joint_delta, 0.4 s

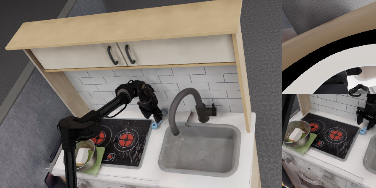R joints -12 36 -12 2 66 7, 406 -81 107, 0 1 -100, -36 -93 -1, 38. Camera -188 -513 957, 57 42 -70, 28 -91 -31

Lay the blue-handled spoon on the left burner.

R499498499490493504501
